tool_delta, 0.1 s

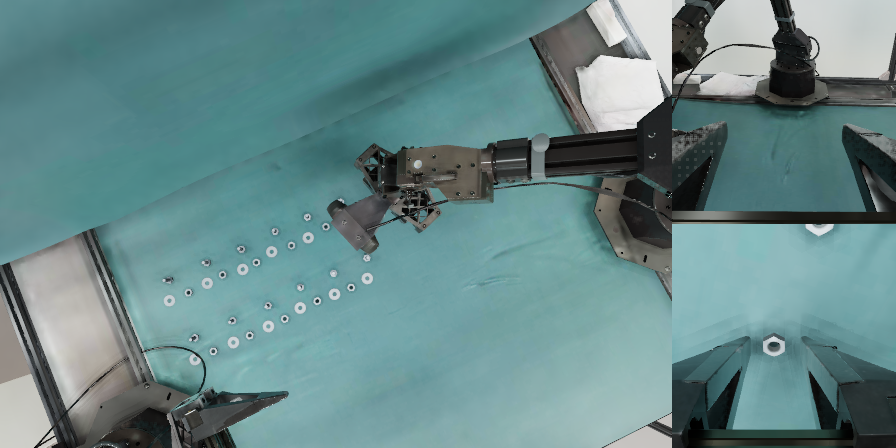R 99 744 129, 1 100 1, -68 0 73, 27. L -45 453 -161, 89 -3 45, 45 -1 -89, 62. Camera 760, 0 99 11, 100 0 0

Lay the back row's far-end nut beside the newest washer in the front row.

R500499503500500500501 L500500500500500500500
